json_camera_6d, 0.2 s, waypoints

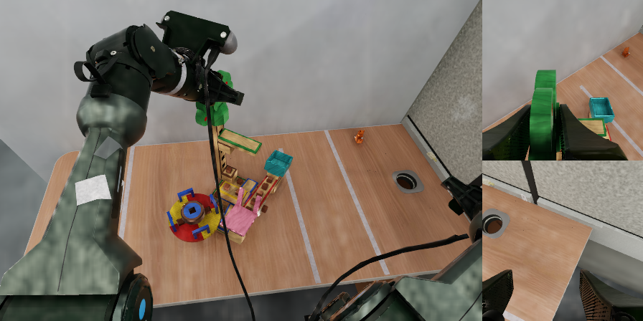R 424 109 490, 45 28 85, 53 68 -50, 58. L -50 -133 512, 35 -9 93, 88 38 -29, 22. Camera 657, 0 -60 -80
{"right": {"position": [0.424, 0.109, 0.490], "rotation": [0.718, -0.679, -0.155, 0.534, 0.680, -0.503], "gripper": 0.058}, "left": {"position": [-0.050, -0.133, 0.512], "rotation": [0.326, -0.921, -0.214, 0.879, 0.379, -0.288], "gripper": 0.022}}

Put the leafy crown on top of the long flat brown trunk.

{"right": {"position": [0.424, 0.109, 0.489], "rotation": [0.718, -0.678, -0.157, 0.533, 0.680, -0.503], "gripper": 0.059}, "left": {"position": [-0.045, -0.141, 0.521], "rotation": [0.323, -0.923, -0.208, 0.879, 0.374, -0.294], "gripper": 0.000}}
